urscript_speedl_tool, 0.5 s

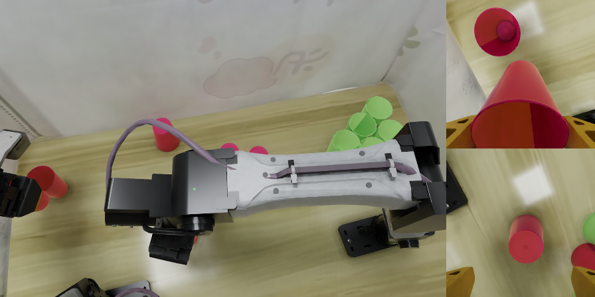R -85 563 89, -24 97 0, 18 5 98, 73. L -359 523 130, 0 100 8, 99 2 -16, 59. Camera 713, 0 92 38, 100 0 0

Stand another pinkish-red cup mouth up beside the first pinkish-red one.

speedl(in_tool([-0.002, 0.000, 0.001, 0.00, 0.00, 0.00]), a=5) # right
rq_move(53) # right
speedl(in_tool([0.002, -0.007, 0.009, 0.02, 0.02, 0.00]), a=5) # left
rq_move(123) # left
